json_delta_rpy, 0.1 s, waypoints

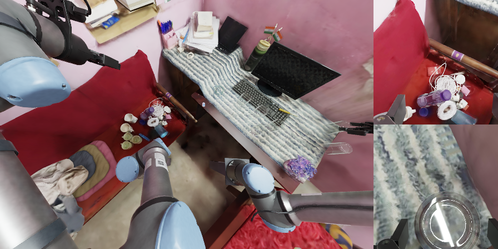R 318 -981 83, 44 19 -88, 40 -92 0, 83. L 401 347 442, 53 -1 -85, -20 -97 -12, 87. Camera 69 13 754, 30 4 -95, 6 -100 -2

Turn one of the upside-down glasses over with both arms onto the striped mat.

{"right": {"position": {"x": 3.6, "y": 2.8, "z": -7.2}, "rotation": {"roll": -0.2, "pitch": 0.7, "yaw": -0.2}}, "left": {"position": {"x": 8.5, "y": -5.2, "z": -0.8}, "rotation": {"roll": 1.2, "pitch": -0.1, "yaw": -3.1}}}
